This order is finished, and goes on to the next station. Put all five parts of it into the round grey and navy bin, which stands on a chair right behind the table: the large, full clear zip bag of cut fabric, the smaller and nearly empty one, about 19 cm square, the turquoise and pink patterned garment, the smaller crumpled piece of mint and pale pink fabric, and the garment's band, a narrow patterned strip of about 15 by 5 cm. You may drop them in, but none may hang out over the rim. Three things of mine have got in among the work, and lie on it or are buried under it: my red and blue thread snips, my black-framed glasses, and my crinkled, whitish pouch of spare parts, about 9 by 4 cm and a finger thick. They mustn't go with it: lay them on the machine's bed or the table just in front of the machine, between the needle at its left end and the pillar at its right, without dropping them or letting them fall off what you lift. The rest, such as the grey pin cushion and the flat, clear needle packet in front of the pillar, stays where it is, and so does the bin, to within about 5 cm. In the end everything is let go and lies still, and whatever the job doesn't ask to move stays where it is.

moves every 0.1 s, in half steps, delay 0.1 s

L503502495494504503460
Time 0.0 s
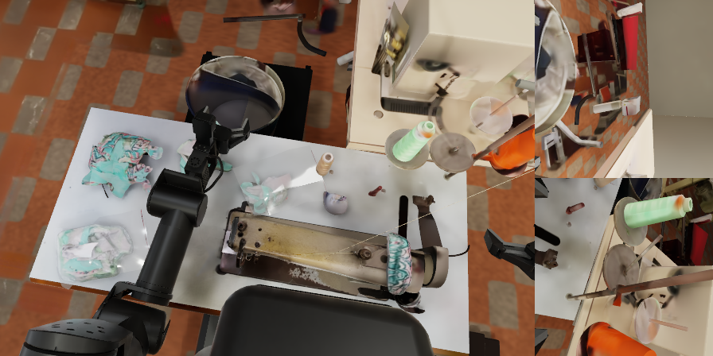C573 R626670279481559578597502522107e589656171 L476698359530525592595500469107e438665226

L507506493491508508460
L515508483483516517464e446488518
L520516476472524523483e433482532
L524508475467532532495
L526508475463534533500
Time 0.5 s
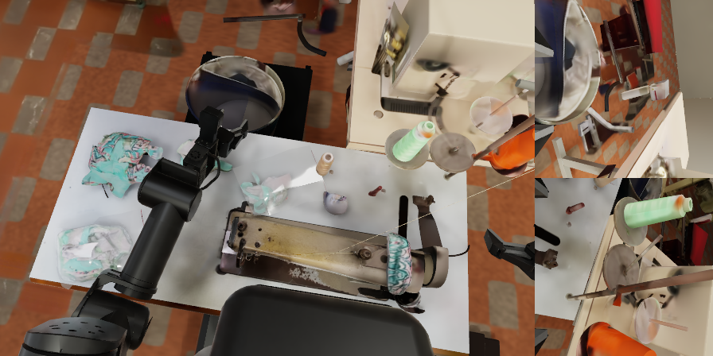C573 R626670279481559578597502522107e589656171 L480703353538550578588506453064e431662233

L528504477463536533500
L527504479465534533500
L527504481465534533500
L525506481464536535500
L521504484464534535500
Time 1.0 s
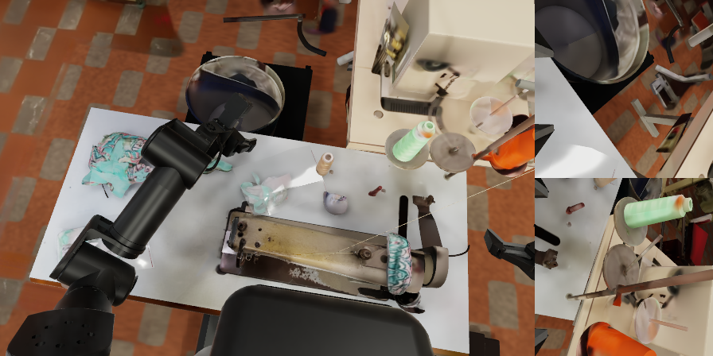C573 R626670279481559578597502522107e589656171 L487709343537584540566506425064e428651254

L522502486466534535500
L522504486466534535500
L522506486464534537500
L520506488468532534500
L519502493473530531500
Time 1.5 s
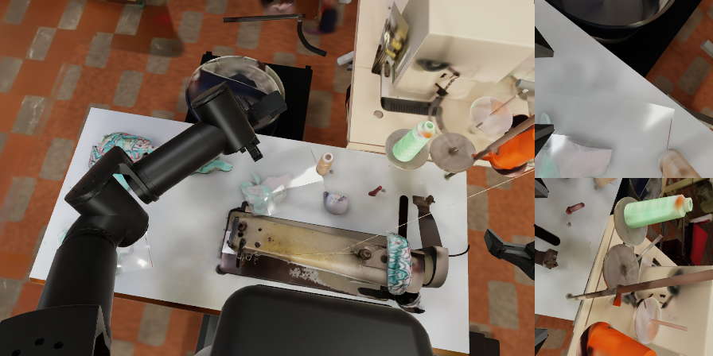C573 R626670279481559578597502522107e589656171 L493713335517599498541491409064e439635276

L511500496482520522500
L508498501490512514500
L501498504495506507500
hold
L499498504
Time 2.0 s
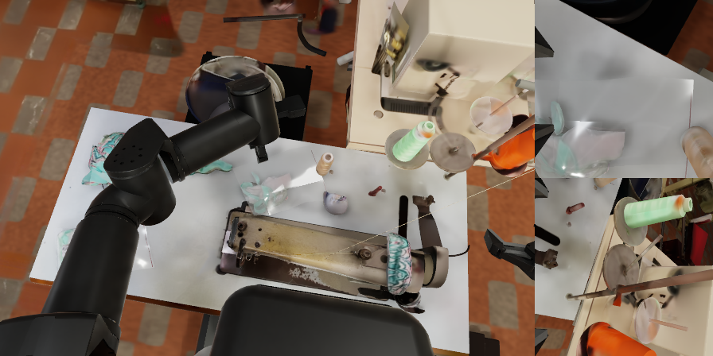C573 R626670279481559578597502522107e589656171 L495714334505599486532485407064e452627282

hold
hold
L500514500
L502528500
L503556495
L505576493
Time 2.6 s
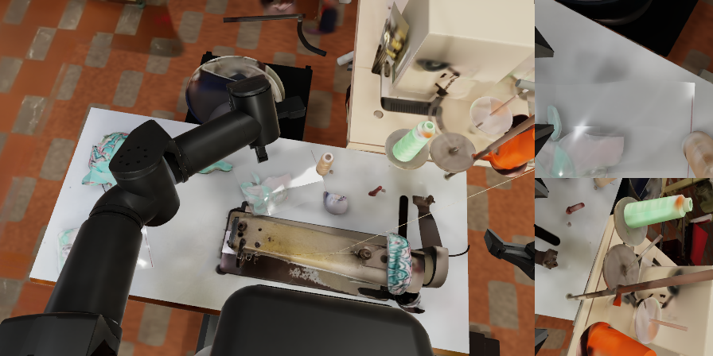C573 R626670279481559578597502522107e589656171 L495719335505599487532486406064e455629281

L500568490
L501548492
L499532496
L501526496
L500516498
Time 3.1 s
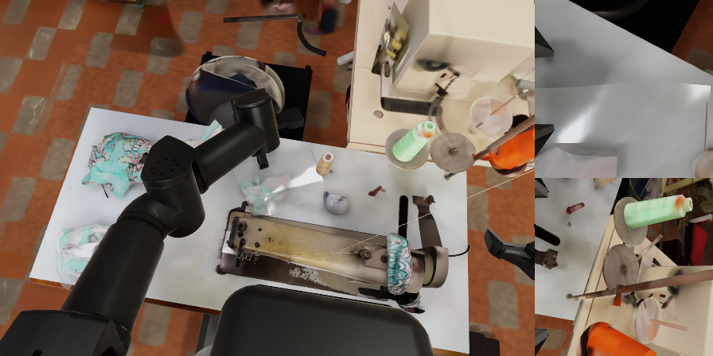C573 R626670279481559578597502522107e589656171 L495730334505599486532486406064e464632278

L500508498
hold
hold
hold
L500502498502500500460
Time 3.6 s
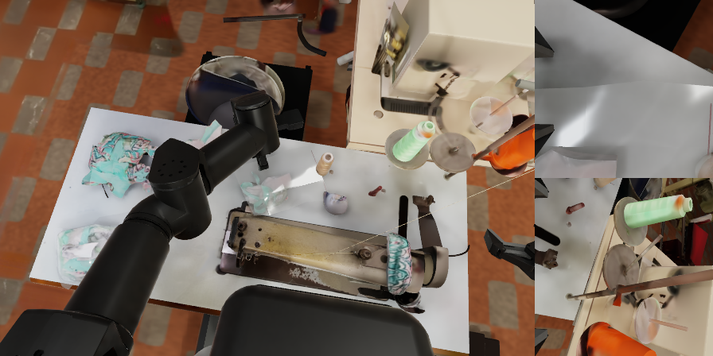C573 R626670279481559578597502522107e589656171 L495731334505599486532486406064e466632277

L500502498502500500460
L498500498500500500460
L498500500500500500467
L502498500500500500478
L502498500500500500492
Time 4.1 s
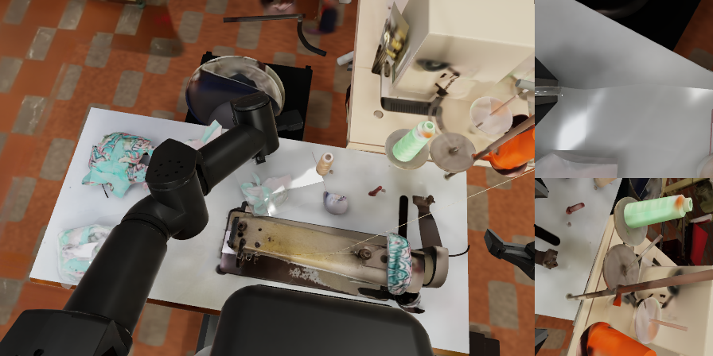C573 R626670279481559578597502522107e589656171 L495731333505599487532486406009e465632277

L502498500500500500492
L500500502500500500492
hold
hold
hold
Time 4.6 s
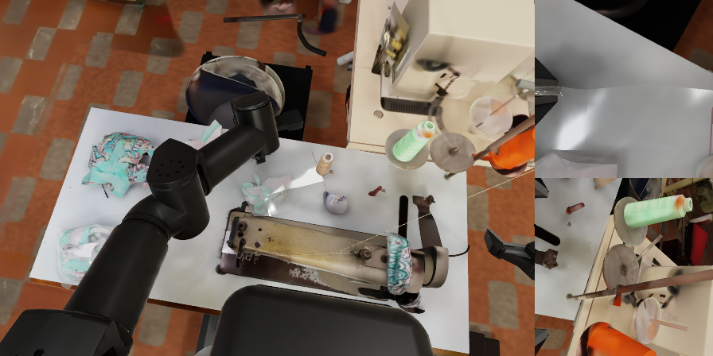C573 R626670279481559578597502522107e589656171 L495731334505599487532486406009e464632277

hold
L500492498
L500484498502500502492
L498466498507502503492
L495452497509504503492
L493426495513508502492
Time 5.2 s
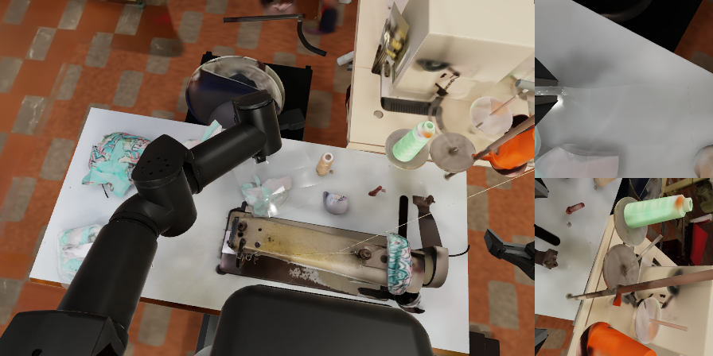C573 R626670279481559578597502522107e589656171 L495725332503599490532489406009e456631279

L489406496517508505492
L489386496519510507492
L490376492521512506492
L488374492521512506492
L488376490521510506492
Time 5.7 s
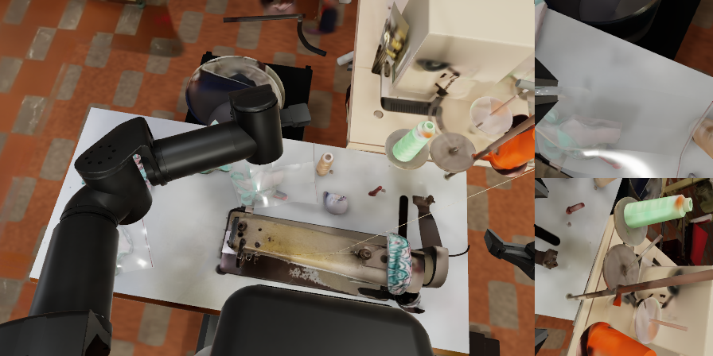C573 R626670279481559578597502522107e589656171 L493698329497600504524505403009e440622284

L485392495519508507492e472346546
L483386495521506506492e476346537
L485392497519506507492e480370526
L486408499517504505492e484400515
L491440508513502502492e491442506
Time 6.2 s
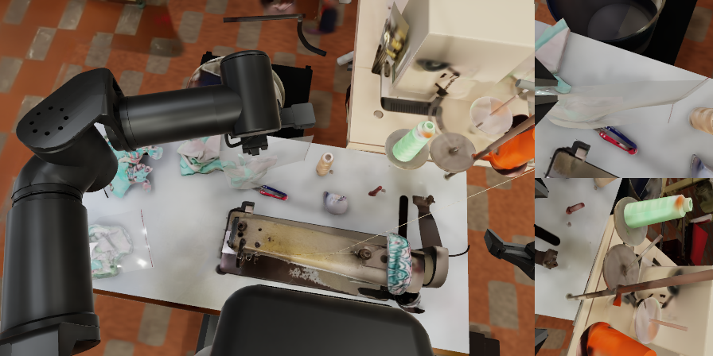C573 R626670279481559578597502522107e589656171 L491681325494599514518515403009e435603289

L494476513
L497498505
hold
hold
hold
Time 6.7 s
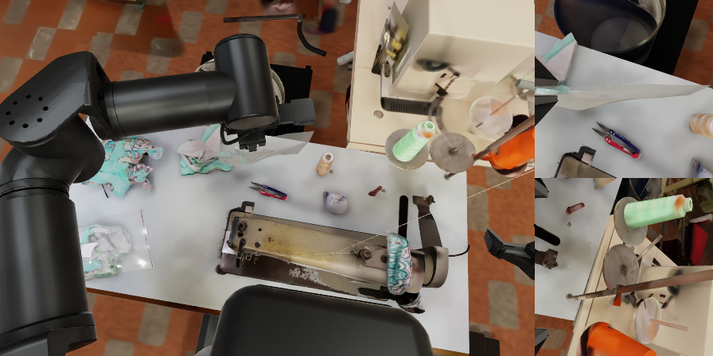C573 R626670279481559578597502522107e589656171 L490678326494598517518517403009e434598290

hold
hold
L498500511
L495502517504500499492
L483500542512502500492
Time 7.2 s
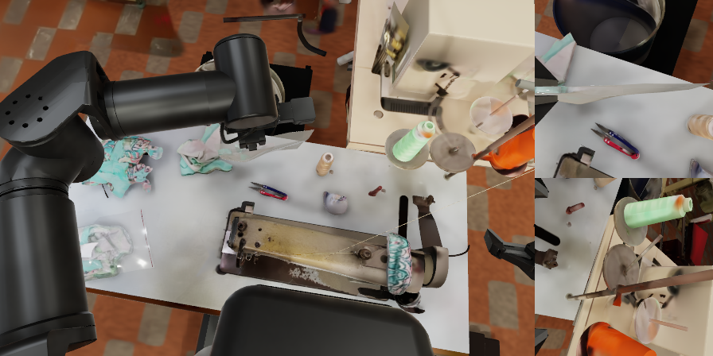C573 R626670279481559578597502522107e589656171 L490679328495598517518518403009e433597290

L478502557516504499492e487464498
L466502579522506500492e483460497
L454496606531506501492
L448498619533506500492
L447504623534506498492
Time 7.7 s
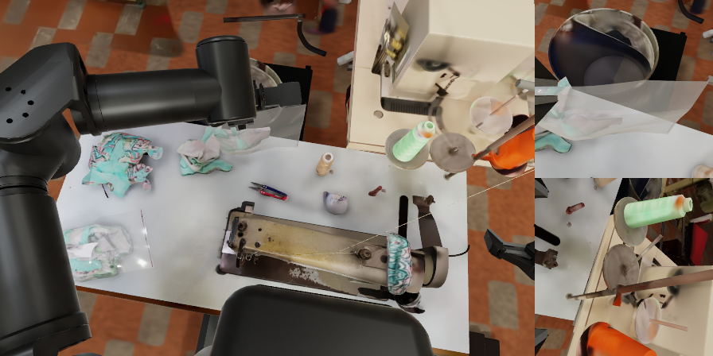C573 R626670279481559578597502522107e589656171 L484679347498593537514537408009e429592289

L444506628534506498492
L442508626534506498492
L443518622535506500492
L443526622535506500492
L449540609532506498492
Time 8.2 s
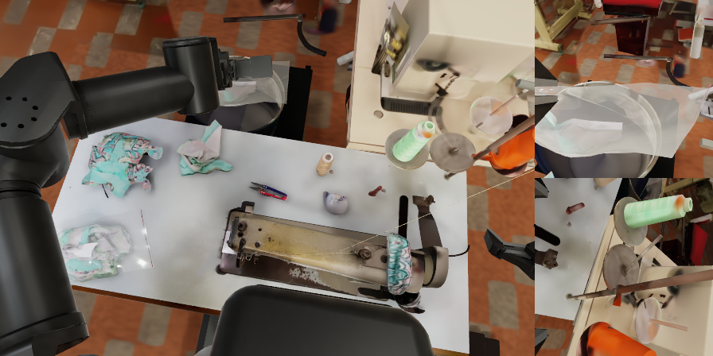C573 R626670279481559578597502522107e589656171 L471680384505574568508567426009e427599287

L454548596528506499492e528578495
L464554570522504500492
L474558547516502497492
L487544529510502500492
L491530518506502501492
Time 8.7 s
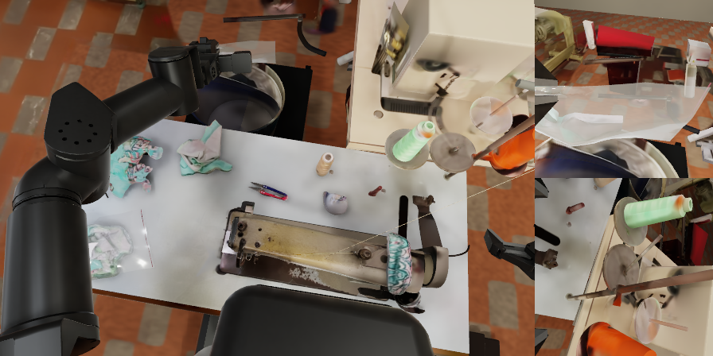C573 R626670279481559578597502522107e589656171 L463689402509559581507580441009e433613287

L499514508
L498506500
hold
hold
hold
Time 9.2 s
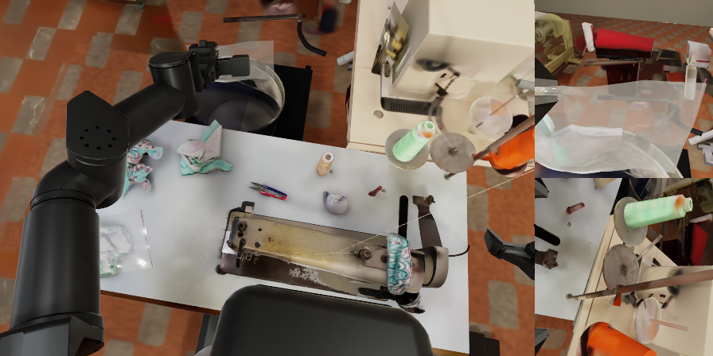C573 R626670279481559578597502522107e589656171 L463691403510558581506581442009e437616286

hold
hold
hold
hold
hold
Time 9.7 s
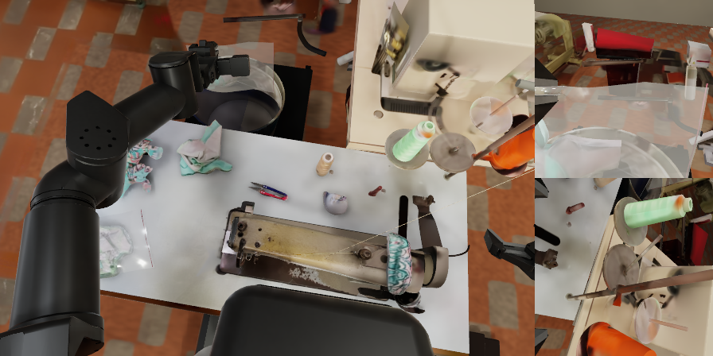C573 R626670279481559578597502522107e589656171 L463691403510557581506581442009e437616286

hold
hold
hold
hold
hold
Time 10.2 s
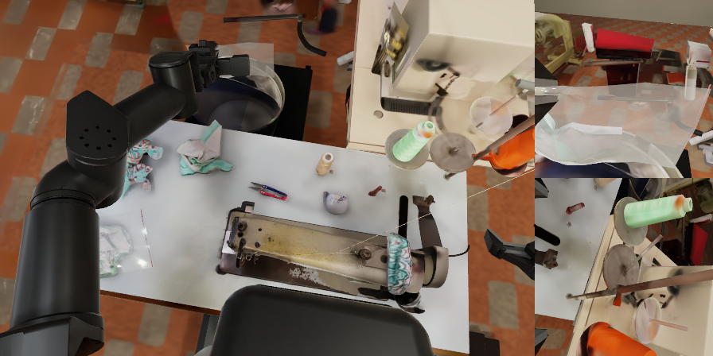C573 R626670279481559578597502522107e589656171 L463691403510557581506581442009e437616286

hold
hold
hold
hold
hold
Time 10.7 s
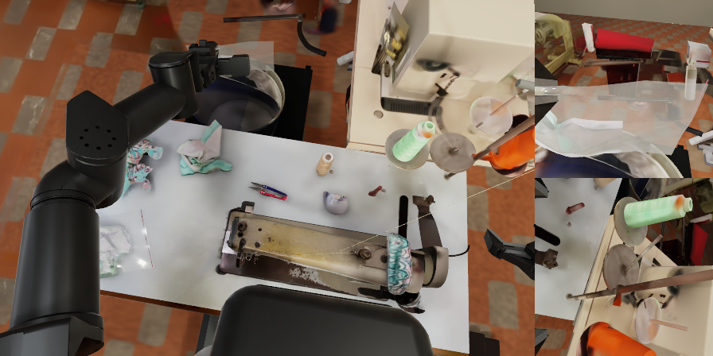C573 R626670279481559578597502522107e589656171 L463691403510557581506581442009e437616286

hold
hold
hold
hold
hold
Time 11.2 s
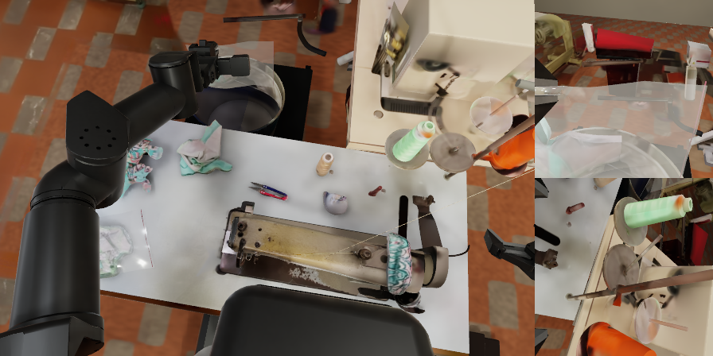C573 R626670279481559578597502522107e589656171 L463691403510557581506581442009e437616286

hold
hold
hold
hold
hold
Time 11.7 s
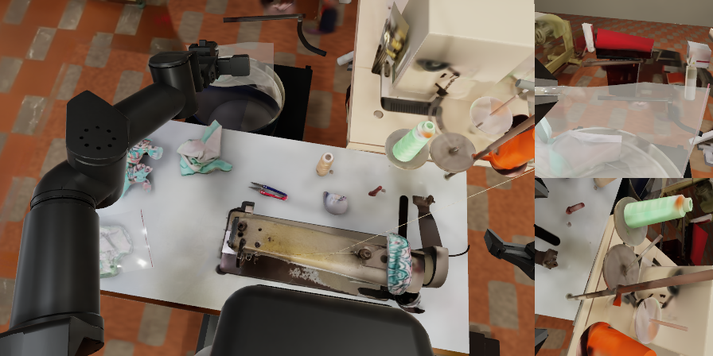C573 R626670279481559578597502522107e589656171 L463691403510557581506581442009e437616286

hold
hold
hold
hold
hold
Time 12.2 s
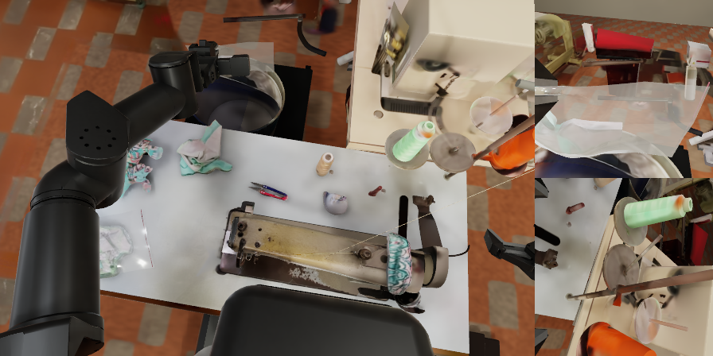C573 R626670279481559578597502522107e589656171 L463691403510557581506581442009e437616286

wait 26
L500500500500500500540
L500500500500500500540
L500500500500500500540
L500500500500500500525
L500500500500500500513
L500500500500500500506
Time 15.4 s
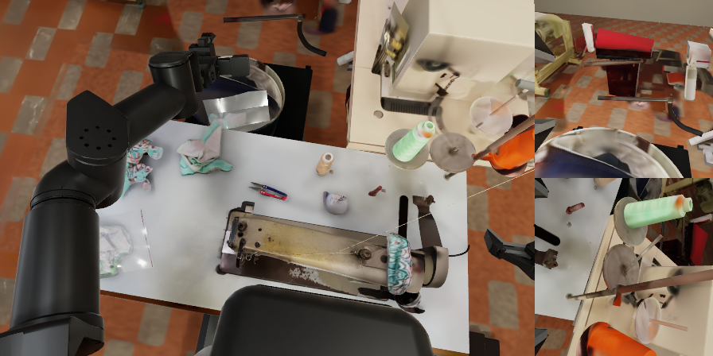C573 R626670279481559578597502522107e589656171 L463691403510557581506581442059e437616286

hold
hold
hold
hold
hold
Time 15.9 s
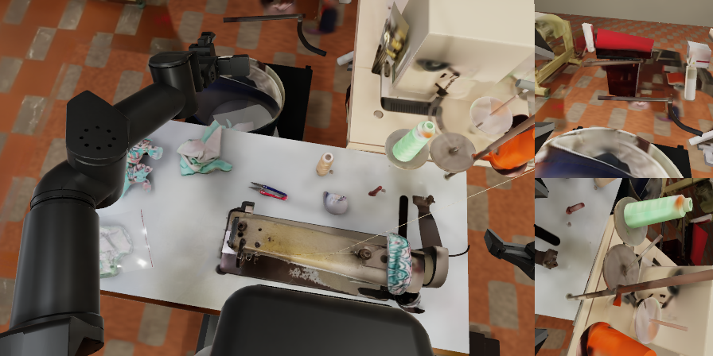C573 R626670279481559578597502522107e589656171 L463691403510557581506581442060e435616286

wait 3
L496504489498504502500
L492508477495510505500
L479516449490522510500
L473522428486532515500
L459528406483542519500
L457530396480548522500
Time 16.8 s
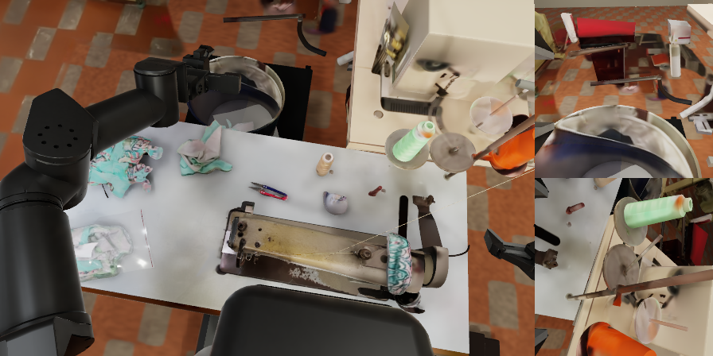C573 R626670279481559578597502522107e589656171 L459696389522566572483575436060e421610283

L451530395478548524500
L455528398480548522500
L458528400480548522500e448482471
L454530401480546524500e459486475
L458528400480546522500
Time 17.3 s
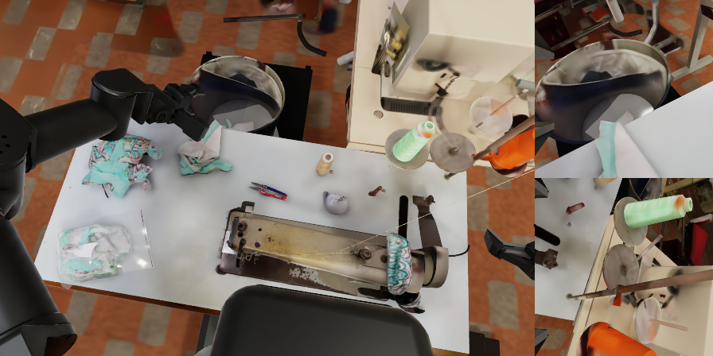C573 R626670279481559578597502522107e589656171 L449704362533583545441555441060e407603277

L459530396480548522500
L457528398480548522500
L457530396478548522500
L461528407481542520500
L465524417485536519500e491500494
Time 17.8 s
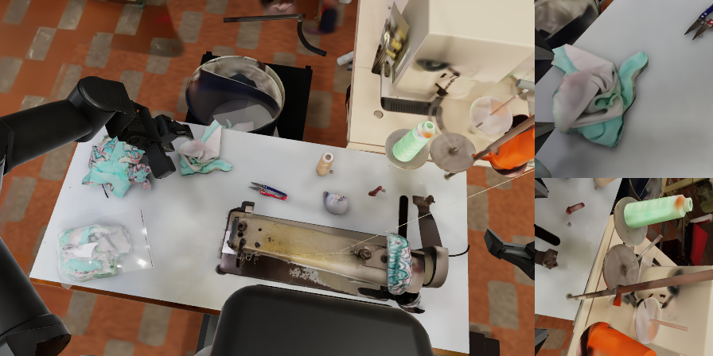C573 R626670279481559578597502522107e589656171 L439712335528595515411532466060e403600275

L479516441490526512500e491502494
L487512462493516505500
L494508481496508503500
L498504490
hold
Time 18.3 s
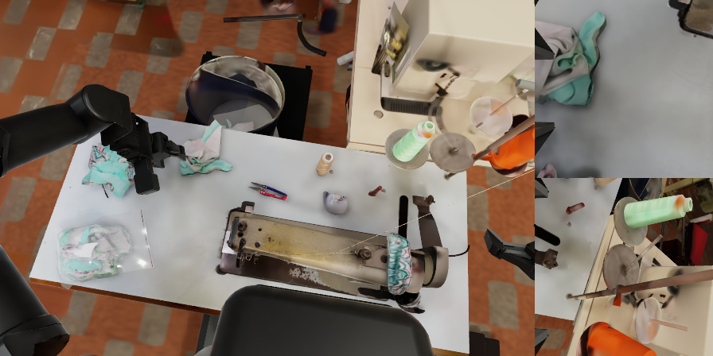C573 R626670279481559578597502522107e589656171 L436714326524597506406525477060e402600274

hold
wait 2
L500516500500504502500
L502530498502508502500
L505556495502512500500
L504576491500512500500
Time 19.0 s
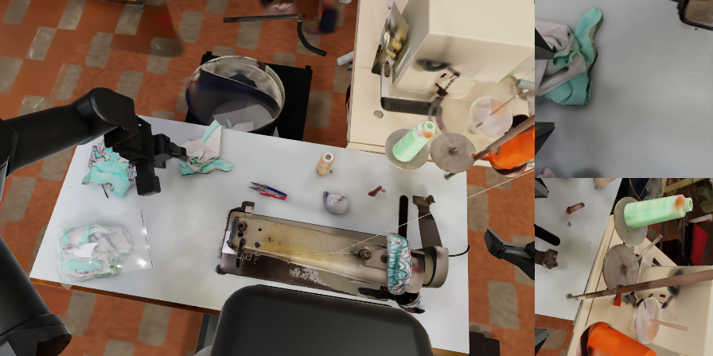C573 R626670279481559578597502522107e589656171 L436719327524597507405525483060e404602276

L502568489498508502500
L500552490
L499536496
L499530496
L501518496
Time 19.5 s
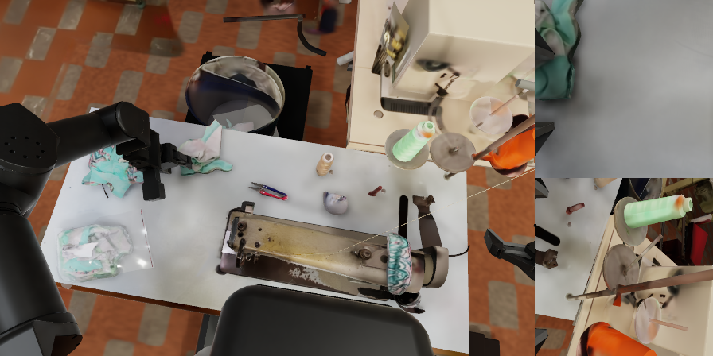C573 R626670279481559578597502522107e589656171 L436731327524597506404524486061e411609278

L501510494
L499504494
L499504494
L499504494
L499504494
L499504496
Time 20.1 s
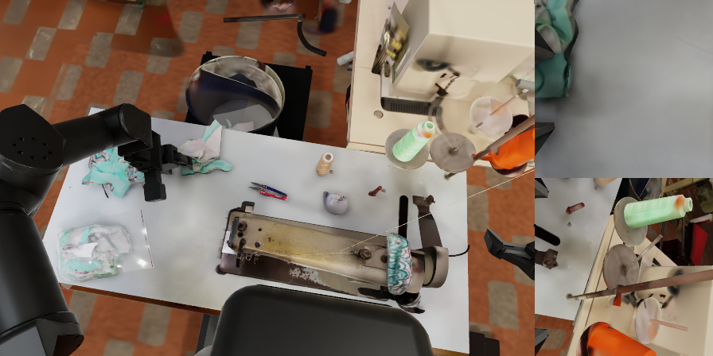C573 R626670279481559578597502522107e589656171 L436731326523597506404524486061e412610279

hold
hold
hold
hold
hold
L500500500500500500460
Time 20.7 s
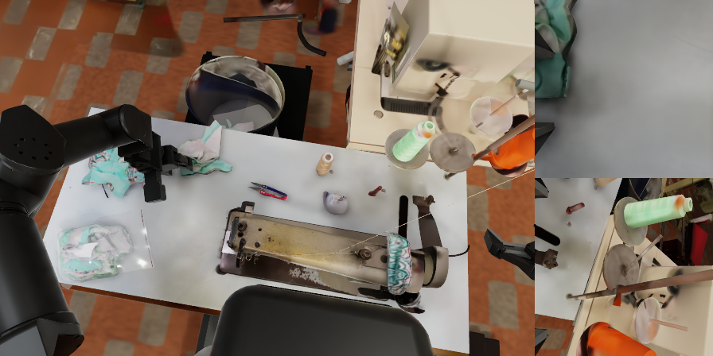C573 R626670279481559578597502522107e589656171 L436732326523597506404524486061e412611279

L500500500500500500460
L500500500500500500460
L498500498500500500468
L498500498500498502468
L498502498500498502468
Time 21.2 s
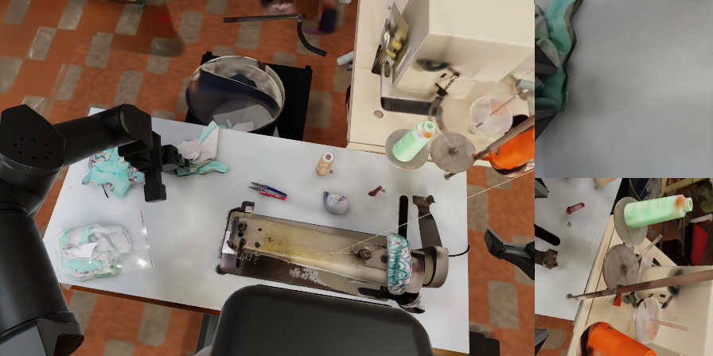C573 R626670279481559578597502522107e589656171 L437731326524597506404524486033e412611279

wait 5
L496502499
L496502499
L496502499
L498502498
L498502498
L496502499
L495502497
L497504496
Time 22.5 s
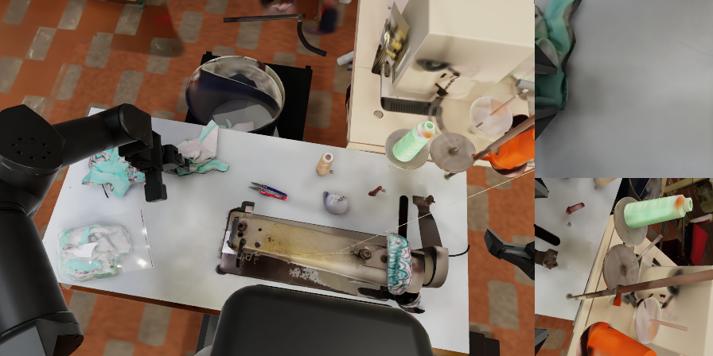C573 R626670279481559578597502522107e589656171 L437731326524597506404524485032e411610279

L497504496
L495504497
L495504497
L495504497
L495504497
L495504497
L495504497
L495504497
L495504497
L495504497
L497496496
L498488498
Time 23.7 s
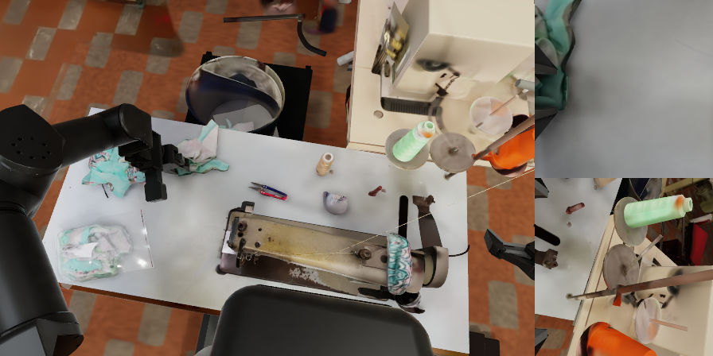C573 R626670279481559578597502522107e589656171 L437731326524597506404524485032e411610278

L500464500501498504490
L504444509505496505490
L511412518507492507490
L514392522510492508490
L519376527511492506490
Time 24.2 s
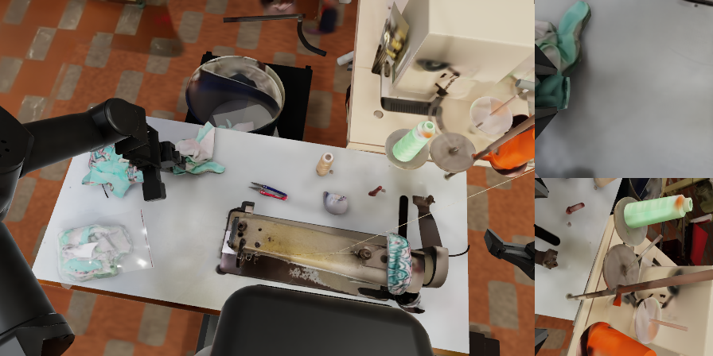C573 R626670279481559578597502522107e589656171 L436717326514599508403516482031e403601275

L519368527512490508490
L523384538513490506490
L529404548515492503490e480478481
L530434564518494501490e498494498
L538456574522494498490
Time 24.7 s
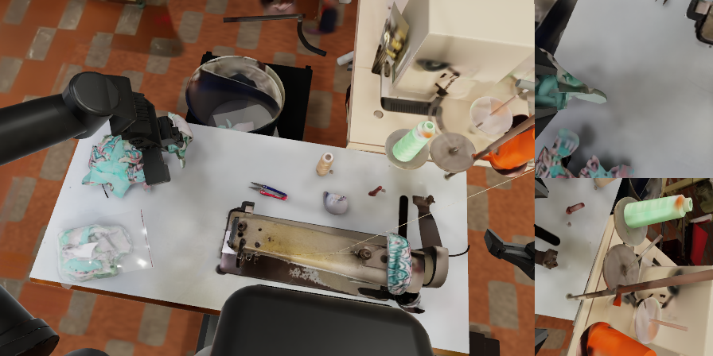C573 R626670279481559578597502522107e589656171 L441694335507598520404512476031e398592271

L543482594524494498490
L551494611528496495490
L553508623531496494490
L555516624534494496490
L556538618534494496490
